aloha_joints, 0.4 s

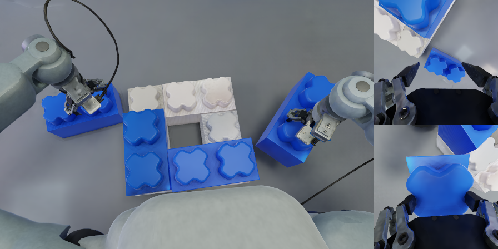R joints 28 -3 -75 124 -12 18 -78, 271 -377 354, -2 1 -100, 65 76 -1, 92. L joints -47 -27 92 -105 0 -12 74, 417 300 385, 0 0 -100, -61 79 0, 101. Camera 109 18 1205, 25 -2 -97, -9 -100 0
[-0.818, -0.464, 1.598, -1.839, -0.008, -0.216, 1.294, 0.99, 0.494, -0.056, -1.310, 2.156, -0.204, 0.315, -1.364, 0.91]

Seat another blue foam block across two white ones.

[-0.705, -0.435, 1.638, -1.574, -0.069, -0.068, 1.192, 1.00, 0.580, 0.244, -1.221, 2.043, -0.070, 0.466, -1.476, 0.59]
